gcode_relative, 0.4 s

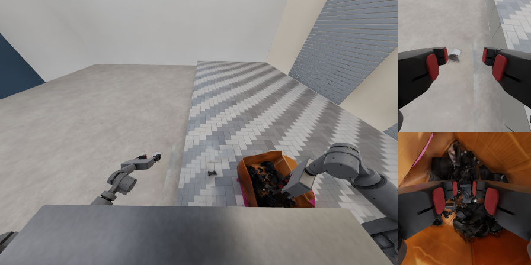R 386 -509 224, 5 -4 -100, -69 72 -6, 58. L 695 413 123, 73 0 -69, 1 -100 1, 106. Base. Camera 135 -3 974, 72 0 -70, 1 -100 1

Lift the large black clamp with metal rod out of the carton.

T1 G91 G1 X-0.5 Y1.4 Z-3.4 A0.0 B0.4 C0.4 S65.3
